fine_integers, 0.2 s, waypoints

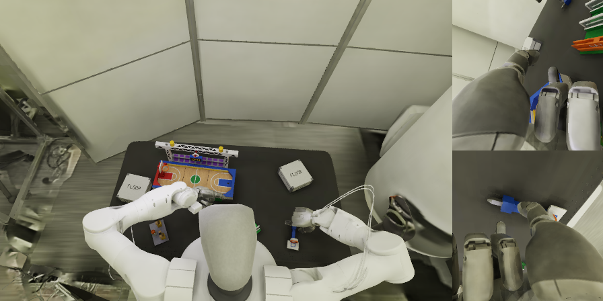R 325 -316 46, 8 -4 -100, -53 -85 -1, 34, tips -51 -69 198, -47 -110 198, -28 -73 99, -8 -77 94, 10 -84 84. L 395 40 158, -15 -96 -23, 29 18 -94, 24, tips -49 76 193, -47 108 191, -28 77 99, -7 79 94, 11 85 83. Camera -85 15 1320, 54 2 -84, 7 -100 2
32524,-31592,4576,30033,-8701,1354,3406,-5095,-6876,19805,-4722,-11010,19806,-2829,-7322,9929,-821,-7703,9417,1020,-8449,8411,39533,3969,15799,4892,23571,-19106,2431,-4917,7569,19345,-4682,10784,19125,-2817,7665,9912,-737,7902,9405,1115,8542,8343

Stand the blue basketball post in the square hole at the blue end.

32525,-31585,4256,30547,-6669,1105,3616,-5090,-6892,19800,-4713,-10987,19799,-2829,-7323,9929,-826,-7711,9409,1019,-8450,8411,39525,3974,15801,4893,23590,-19097,2674,-4877,7648,19314,-4653,10707,19094,-2820,7671,9905,-746,7917,9387,1115,8542,8342
